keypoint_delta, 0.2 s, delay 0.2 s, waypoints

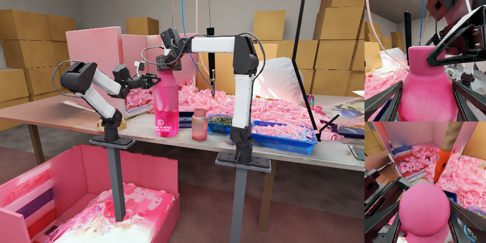R -82 97 1109, -32 42 85, 94 1 34, 71. L -118 148 1111, 98 -18 2, 2 -1 -100, 91. Camera 447, 0 32 95, 100 0 0

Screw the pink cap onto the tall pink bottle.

R474503497534500524533501493 L500500500499503504500501495
